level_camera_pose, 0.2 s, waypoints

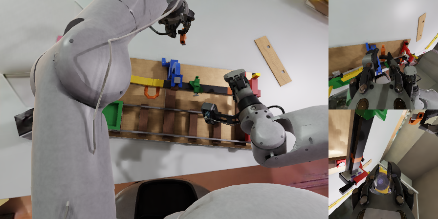R 299 705 279, -10 51 85, -45 -79 42, 22. L 145 693 414, 38 92 6, 93 -38 -1, 21. Camera 868, 13 96 24, 99 -14 0
R575676320490551585455421542022 L536673354538592506593462499021

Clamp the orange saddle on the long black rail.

R575677321490547588452420537022 L551674348544590504590456501000
